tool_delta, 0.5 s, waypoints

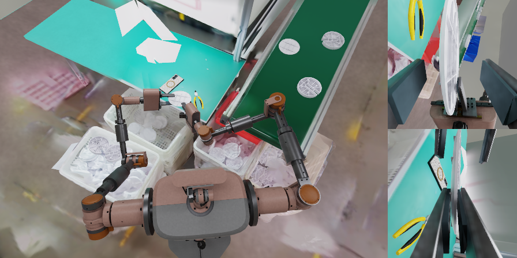R -70 1036 683, -43 27 86, 1 -95 30, 6. L -138 1037 725, 96 22 19, 18 -96 21, 51. Camera 1606, -1 89 46, 100 1 0

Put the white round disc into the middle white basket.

R500500500500500500494 L500493500500499500475
